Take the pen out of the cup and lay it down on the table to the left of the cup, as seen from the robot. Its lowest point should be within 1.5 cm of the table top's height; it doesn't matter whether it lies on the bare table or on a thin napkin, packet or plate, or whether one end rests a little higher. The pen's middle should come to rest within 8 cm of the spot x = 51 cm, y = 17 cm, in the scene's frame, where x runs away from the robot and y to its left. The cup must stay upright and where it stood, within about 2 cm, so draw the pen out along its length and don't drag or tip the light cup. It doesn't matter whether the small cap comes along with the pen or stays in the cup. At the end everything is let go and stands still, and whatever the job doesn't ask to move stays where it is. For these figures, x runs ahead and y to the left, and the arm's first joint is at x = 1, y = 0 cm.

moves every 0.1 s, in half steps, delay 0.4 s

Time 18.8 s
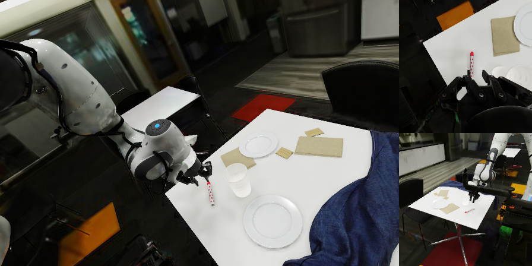C530 R446637390497596527600500509042e415483319

hold
hold
hold
hold
hold
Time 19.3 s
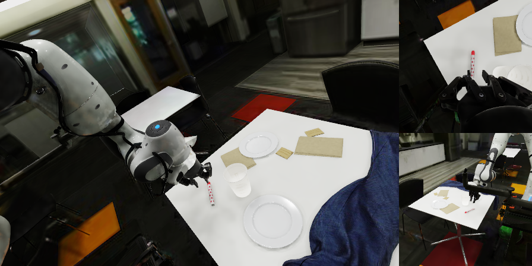C530 R445637389497596527599500510042e415483319

hold
hold
hold
hold
hold
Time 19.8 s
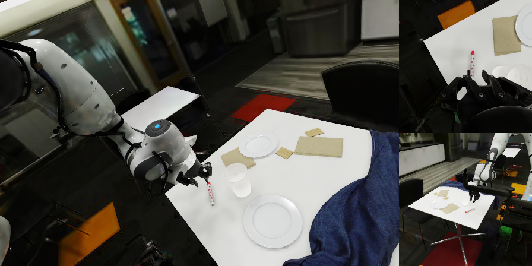C530 R445637389497596527599500510042e415483319

hold
hold
hold
hold
hold
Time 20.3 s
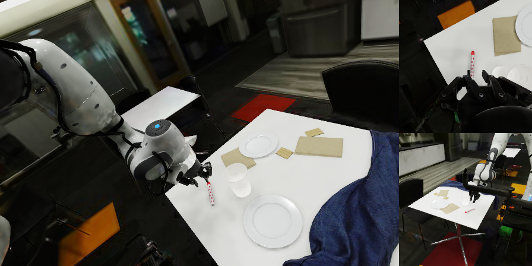C530 R445637389497596527599500510042e415483319

hold
hold
hold
hold
hold
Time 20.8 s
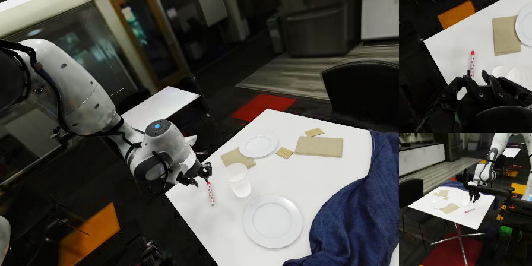C530 R445637389497596527599500510042e415483319

done
